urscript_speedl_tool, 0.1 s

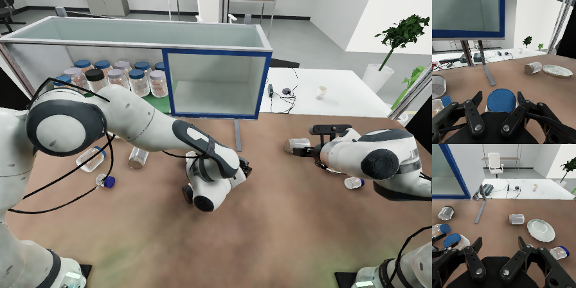R 372 562 543, 2 66 75, 100 -4 1, 88. L 125 703 604, 42 37 83, 90 -1 -45, 87. Camera 822, 2 71 71, 100 -3 0

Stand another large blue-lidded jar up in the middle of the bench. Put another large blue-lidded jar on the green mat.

speedl(in_tool([0.000, 0.000, 0.000, 0.00, 0.00, 0.00]), a=5) # right
rq_move(0) # right
speedl(in_tool([0.000, 0.000, 0.000, 0.00, 0.00, 0.00]), a=5) # left
rq_move(1) # left
